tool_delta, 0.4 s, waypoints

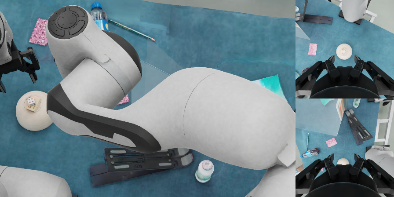R -132 985 382, 0 100 -1, -18 -1 -98, 72. L -326 1062 445, 12 96 -26, -94 2 -33, 70. Camera 1219, 0 93 36, 100 0 0

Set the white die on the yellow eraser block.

R500500500500500500499 L503503502497501500499
